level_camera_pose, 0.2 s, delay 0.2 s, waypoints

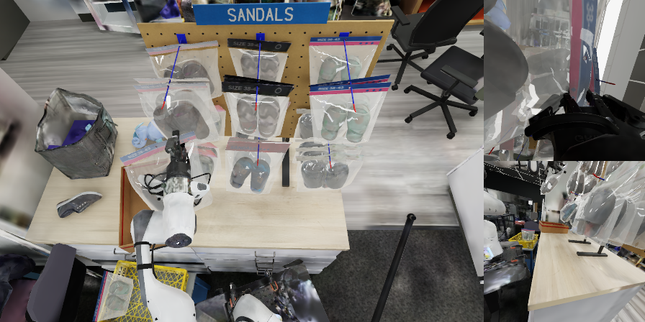R -254 755 525, -12 3 99, -16 -99 1, 40. Camera 1447, -6 87 49, 100 6 0
R436689381488503599484401501040

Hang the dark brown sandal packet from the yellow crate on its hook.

R448678378508492599489401493000
